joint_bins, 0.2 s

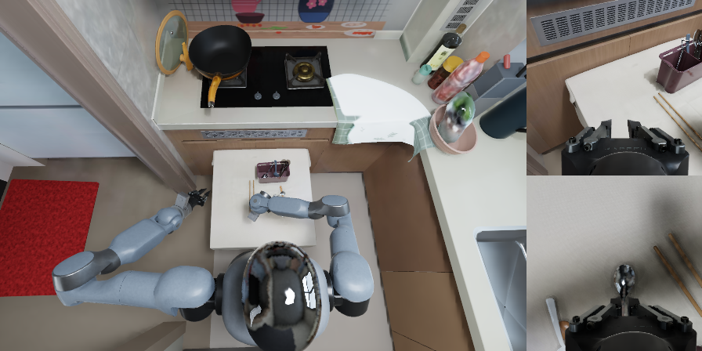R joints -12 79 -69 72 -42 -24 -66, 394 -8 18, 19 -15 -97, 61 80 0, 8. L joints 8 -7 67 -108 -71 3 -4, 437 300 215, 62 -35 -71, -49 -87 0, 23. Camera 64 31 1416, 35 -2 -94, -3 -100 1

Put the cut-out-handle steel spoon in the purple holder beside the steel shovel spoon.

137 121 130 148 129 122 114 0 128 128 128 128 128 128 128 58
